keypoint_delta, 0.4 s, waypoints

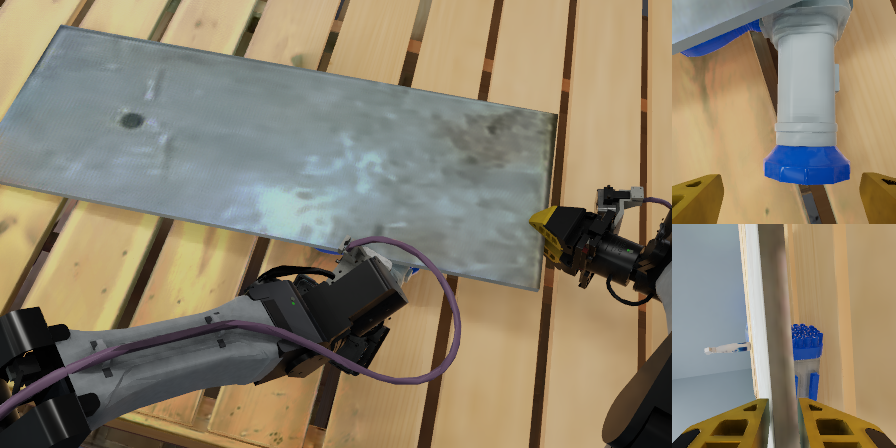R 358 764 434, -76 31 58, 28 95 -14, 14. L 84 776 295, 26 86 45, 86 1 -51, 70. Camera 858, 9 87 48, 99 -10 0

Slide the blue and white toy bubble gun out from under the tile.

R497453501496486495484460501 L500500500500500500500500500
